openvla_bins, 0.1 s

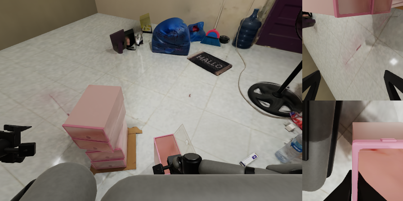R 110 349 707, -6 71 70, -22 -69 69, 5. L -494 152 598, 9 -7 99, -7 99 8, 89. Base. Camera 1047, -1 -69 -72

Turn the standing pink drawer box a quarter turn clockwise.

123 128 128 129 138 138 0 128 128 128 128 128 128 255 128 128 128
